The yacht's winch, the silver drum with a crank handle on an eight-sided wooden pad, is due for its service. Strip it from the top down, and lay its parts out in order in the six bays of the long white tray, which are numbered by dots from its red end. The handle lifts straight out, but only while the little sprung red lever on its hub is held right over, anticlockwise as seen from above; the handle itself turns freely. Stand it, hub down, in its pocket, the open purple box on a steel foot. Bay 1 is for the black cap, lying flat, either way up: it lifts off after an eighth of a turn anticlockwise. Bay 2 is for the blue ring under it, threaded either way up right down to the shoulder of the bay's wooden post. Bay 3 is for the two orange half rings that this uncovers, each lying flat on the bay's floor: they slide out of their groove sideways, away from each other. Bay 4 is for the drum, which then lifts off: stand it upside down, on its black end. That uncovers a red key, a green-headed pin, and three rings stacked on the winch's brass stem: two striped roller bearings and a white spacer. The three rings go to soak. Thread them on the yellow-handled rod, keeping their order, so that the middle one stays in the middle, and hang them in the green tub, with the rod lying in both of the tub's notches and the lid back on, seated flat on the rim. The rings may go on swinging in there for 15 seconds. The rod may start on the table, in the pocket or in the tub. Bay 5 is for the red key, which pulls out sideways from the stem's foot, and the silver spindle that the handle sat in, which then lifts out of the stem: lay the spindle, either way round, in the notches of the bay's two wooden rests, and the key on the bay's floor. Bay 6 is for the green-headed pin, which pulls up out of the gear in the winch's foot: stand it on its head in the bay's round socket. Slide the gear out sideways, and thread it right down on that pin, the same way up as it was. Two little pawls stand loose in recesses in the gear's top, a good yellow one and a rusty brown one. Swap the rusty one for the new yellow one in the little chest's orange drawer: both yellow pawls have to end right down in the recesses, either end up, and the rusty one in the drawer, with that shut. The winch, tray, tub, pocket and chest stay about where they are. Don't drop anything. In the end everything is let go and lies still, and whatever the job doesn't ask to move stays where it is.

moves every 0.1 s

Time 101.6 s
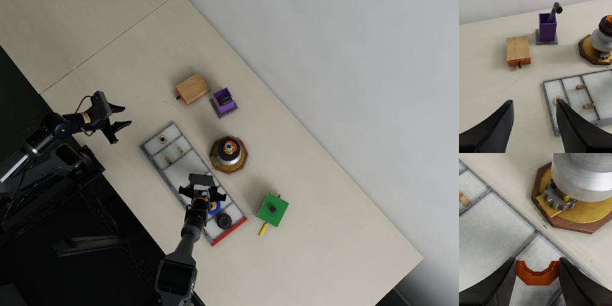C578 R479835295511580559598500483044 L416790343567567533544500410045

R502511499
R502511498
R502511498501501499500
R502511498
R502507498
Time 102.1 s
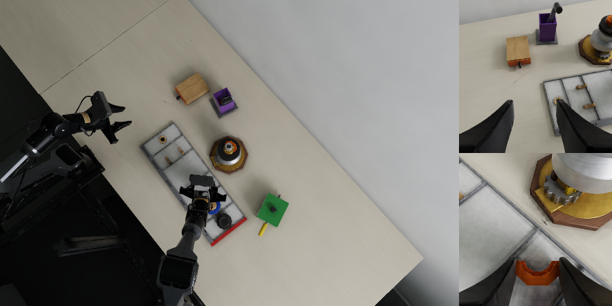C578 R479839295512579560598499482044 L416790343567567533544500410045

R501504498
R501502498
R501502498
R501502498
R501503498
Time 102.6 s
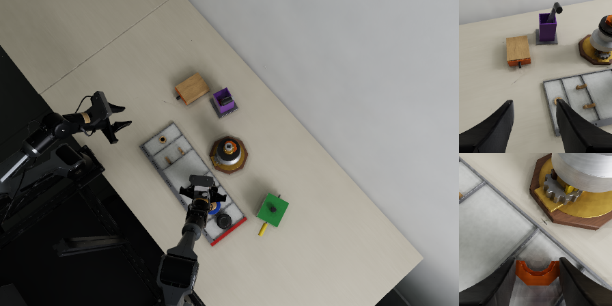C578 R479839295512579560598499482044 L416790343567567533544500410045

R501502498
hold
hold
hold
hold
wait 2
